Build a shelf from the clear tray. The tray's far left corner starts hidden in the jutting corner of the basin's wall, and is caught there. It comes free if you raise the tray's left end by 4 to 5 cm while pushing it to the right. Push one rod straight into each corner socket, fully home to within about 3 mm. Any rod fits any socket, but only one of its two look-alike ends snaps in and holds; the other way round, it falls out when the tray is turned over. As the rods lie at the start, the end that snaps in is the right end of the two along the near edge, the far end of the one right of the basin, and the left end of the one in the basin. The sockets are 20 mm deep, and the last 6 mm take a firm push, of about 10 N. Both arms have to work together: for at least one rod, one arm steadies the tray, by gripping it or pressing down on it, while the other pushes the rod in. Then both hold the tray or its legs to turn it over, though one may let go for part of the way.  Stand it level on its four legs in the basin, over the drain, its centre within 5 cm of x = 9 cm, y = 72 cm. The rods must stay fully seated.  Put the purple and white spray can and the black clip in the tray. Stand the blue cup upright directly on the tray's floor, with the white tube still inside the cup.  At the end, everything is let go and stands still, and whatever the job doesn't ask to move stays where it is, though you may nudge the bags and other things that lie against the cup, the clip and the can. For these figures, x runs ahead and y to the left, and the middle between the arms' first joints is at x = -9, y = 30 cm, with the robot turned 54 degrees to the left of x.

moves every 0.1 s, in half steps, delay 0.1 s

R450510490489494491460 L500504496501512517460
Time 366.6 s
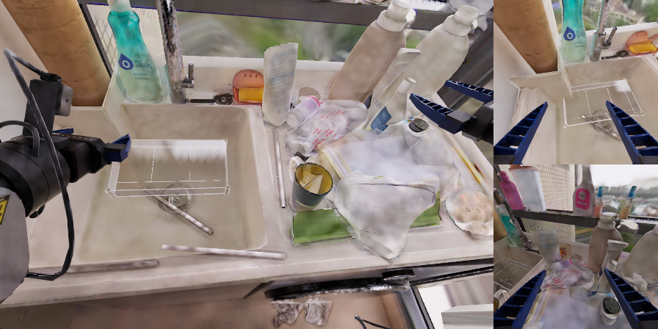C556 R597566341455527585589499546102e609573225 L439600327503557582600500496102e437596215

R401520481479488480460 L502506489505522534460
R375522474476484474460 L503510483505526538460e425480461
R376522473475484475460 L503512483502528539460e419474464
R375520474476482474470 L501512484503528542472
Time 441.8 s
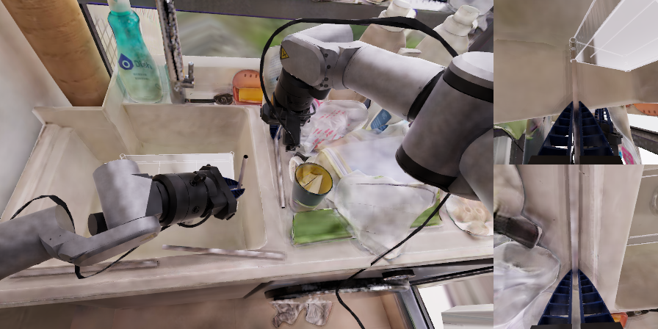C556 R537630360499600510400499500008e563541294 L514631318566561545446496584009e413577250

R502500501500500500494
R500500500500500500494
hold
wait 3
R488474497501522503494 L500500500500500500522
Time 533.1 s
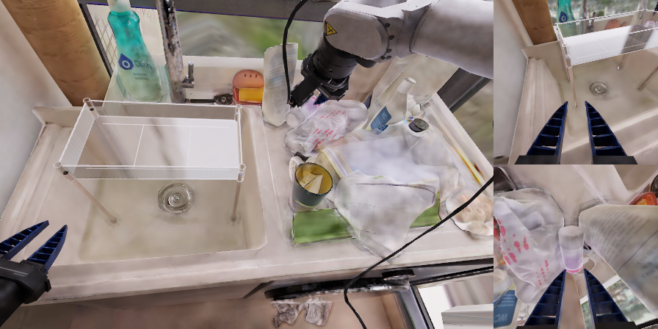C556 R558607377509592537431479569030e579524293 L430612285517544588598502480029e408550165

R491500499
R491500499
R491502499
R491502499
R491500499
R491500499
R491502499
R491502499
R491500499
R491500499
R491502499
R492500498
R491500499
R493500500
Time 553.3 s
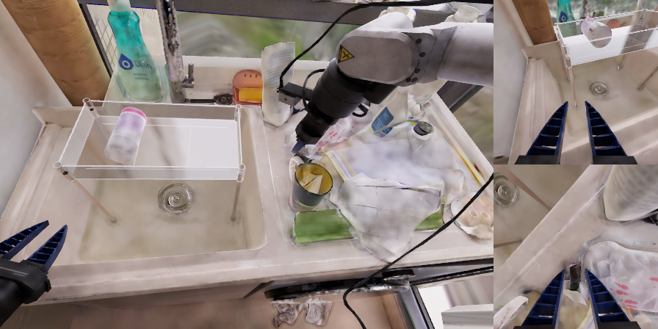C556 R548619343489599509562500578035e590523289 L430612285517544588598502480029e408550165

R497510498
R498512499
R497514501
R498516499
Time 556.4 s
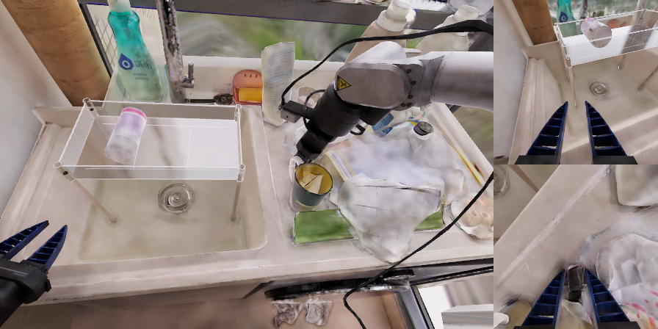C556 R551629340489599509562500578034e592527288 L430612285517544588598502480029e408550165

R503502499500500500466
R501502498500500500477
R501502498500500500478
R501502498500500500478
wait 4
R488454509
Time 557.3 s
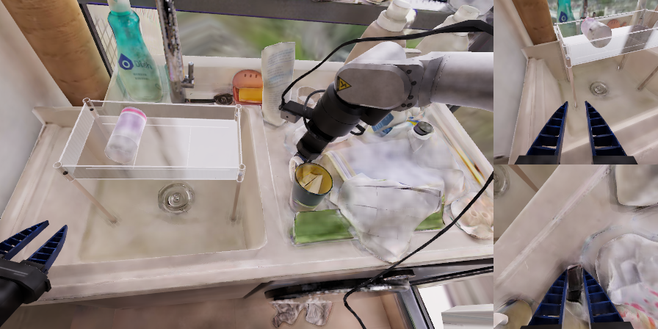C556 R551629340489599509562500578024e591525288 L430612285517544588598502480029e408550165

R472406518
R452376517504492505490
R444378499504486505490
R433390482504480505490
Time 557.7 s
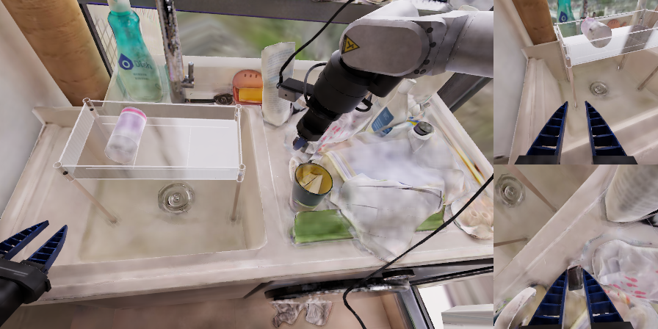C556 R546612341489599508560500580024e591519288 L430612285517544588598502480029e408550165

R420398474505476508490e495464497
R416402469505474508490e489468498
R416402469505474508490
R400426469505474508490
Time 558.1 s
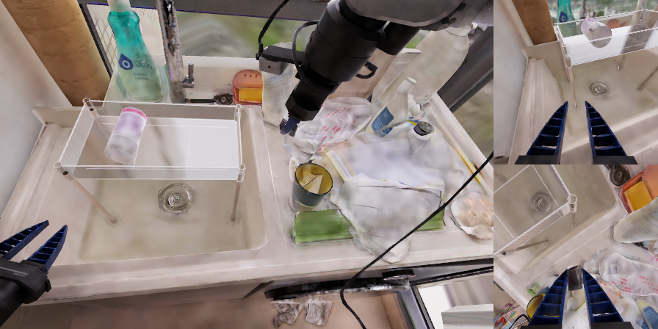C556 R529589334483598508544500590024e587511288 L430612285517544588598502480029e408550165

R385450469503472507490
R376478466501472506490
R373494469501474506490
R373504469502476504490
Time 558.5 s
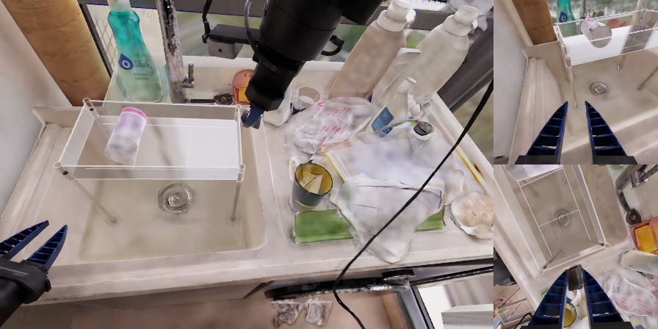C556 R505584328478597505526501597024e575509291 L430612285517544588598502480029e408550165

R374502472502476504490
R379510472501478506490
R384520475501480506490
R416544484501486503490
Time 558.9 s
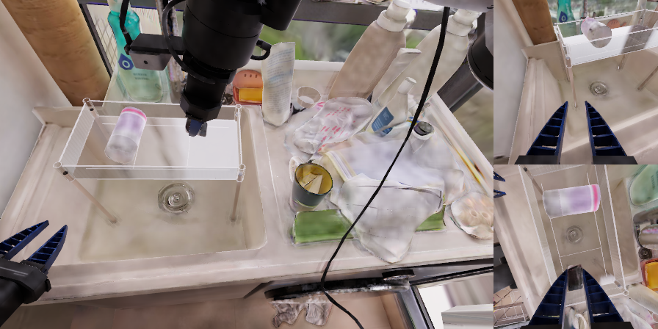C556 R481587322475597503511500599024e559512294 L430612285517544588598502480029e408550165

R445562490499492502490
R473564495
R482554496
R488538497
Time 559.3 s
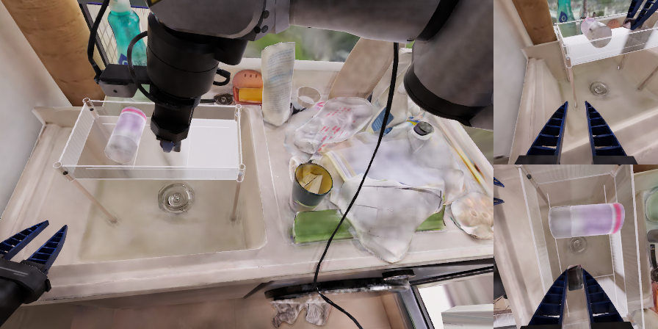C556 R473599321474597502507500600024e550518295 L430612285517544588598502480029e408550165

R490530496
R494514499
R497504498
R496498500
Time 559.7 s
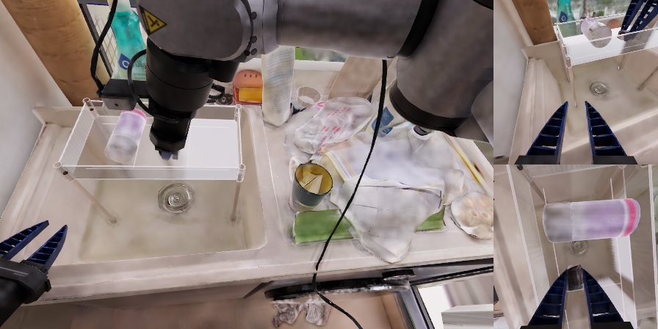C556 R473603321474597502507500600024e548521295 L430612285517544588598502480029e408550165

R496498500
hold
hold
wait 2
R498498499502500501524
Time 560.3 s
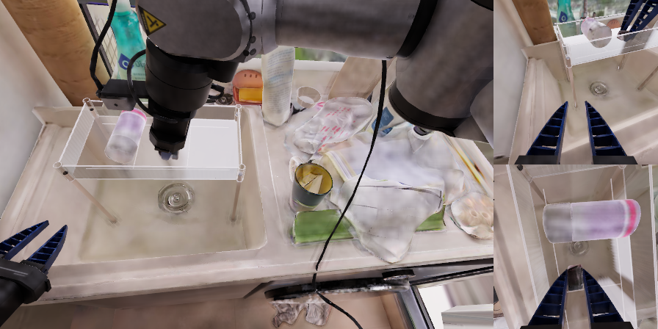C556 R472603321474597502507500600024e548521295 L430612285517544588598502480029e408550165

R498498499500500500524
R502500501500500500518
hold
hold
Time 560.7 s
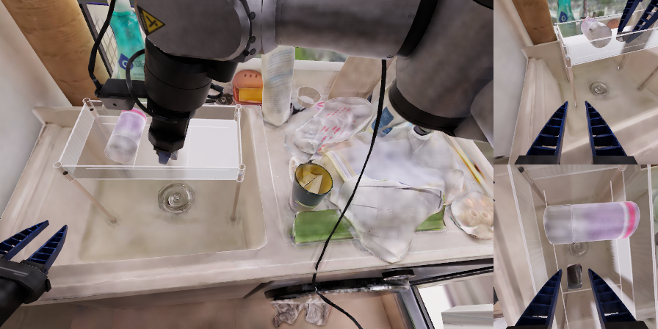C556 R472603321474596502507500600046e548520295 L430612285517544588598502480029e408550165

hold
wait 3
R514456499
R529410499
R550400498502506501500
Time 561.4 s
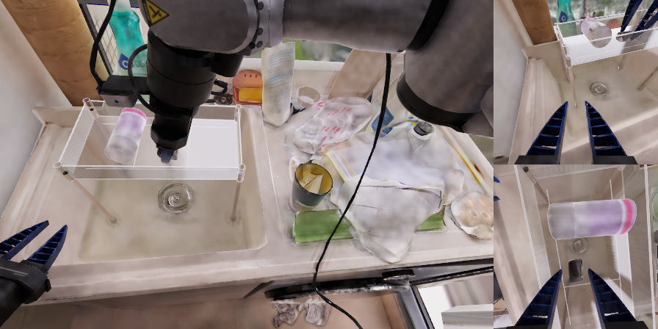C556 R475595321474597502507500600046e553517294 L430612285517544588598502480029e408550165

R571418492502510501500
R594446488500512500500
R604464484500514500500
R610478481500516500500
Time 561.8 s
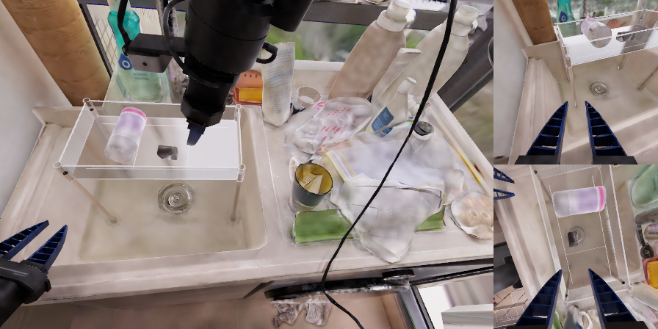C556 R493582319474597505517500599046e570508292 L430612285517544588598502480029e408550165

R610482481500514500500
R611496479500512500500
R610508478500512500500
R609522476498510499500
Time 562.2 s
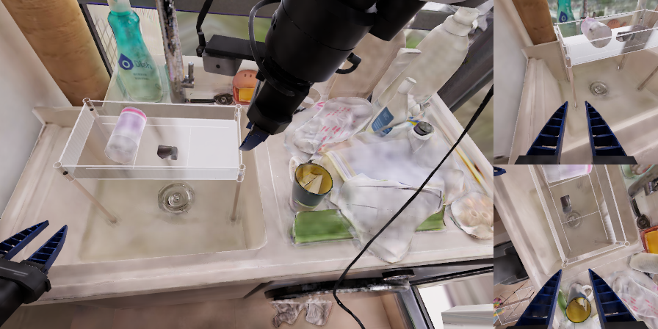C556 R516581315475596508526499596046e591505284 L430612285517544588598502480029e408550165

R607530475498510499500
R607532475500510500500
R609532476500508500500
R610532474498508499500
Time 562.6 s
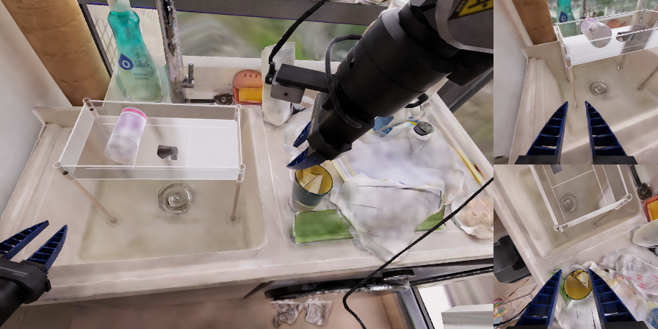C556 R535586311475596509532499595046e606505273 L430612285517544588598502480029e408550165

R610532474498510499500
R564520483498508499500
R520508494
hold
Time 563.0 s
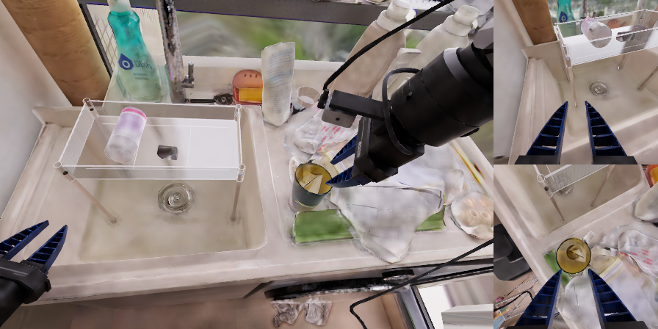C556 R552591307476597510537500593046e616505261 L430612285517544588598502480029e408550165

hold
R498500499500498500540
R498500499500498500540
R500500500500500500538
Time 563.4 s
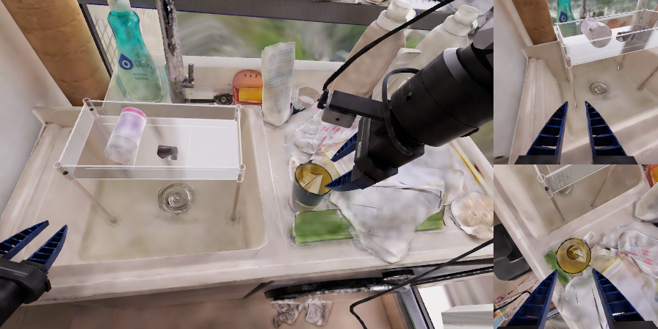C556 R552591307476597510536500593079e616505261 L430612285517544588598502480029e408550165

R500500500500500500519
R500500500500500500507
hold
hold
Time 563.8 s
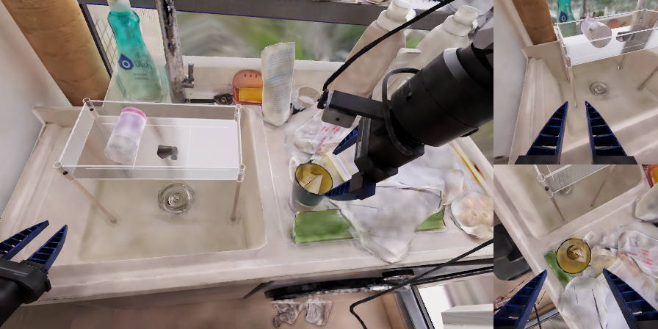C556 R552591307476597510536500593098e616506262 L430612285517544588598502480029e408550165

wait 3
R487522502
R478544505
R477558500
R481560500
R484560499
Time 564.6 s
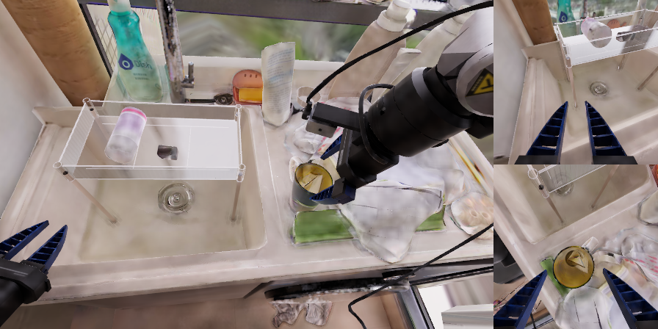C556 R547601309476597510537499593098e614509266 L430612285517544588598502480029e408550165

R486558501
R493536500
R498512496
hold
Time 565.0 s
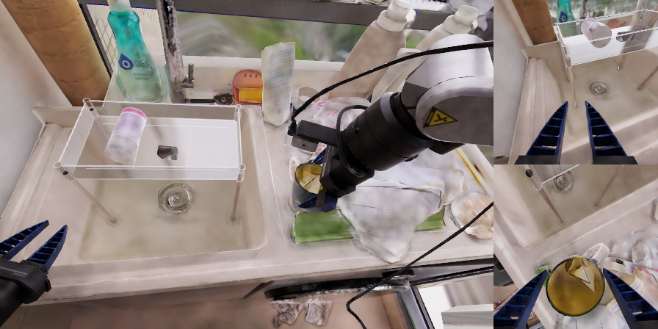C556 R546608309476597510537500593098e612512270 L430612285517544588598502480029e408550165

hold
hold
R500500500500500500460
R500500500500500500460
R500500500500500500460
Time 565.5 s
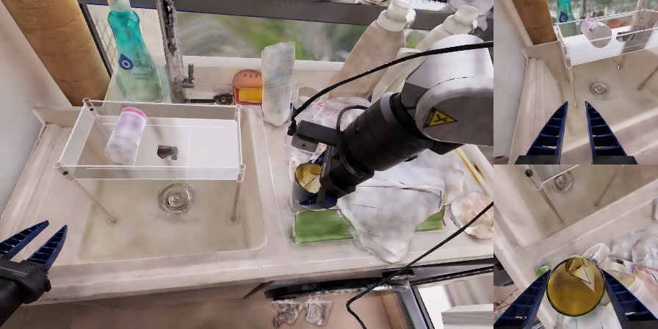C556 R546608309476597510537500593080e612512270 L430612285517544588598502480029e408550165

R500500500500500500460
R500500500500500500460
R500500500500500500460
hold
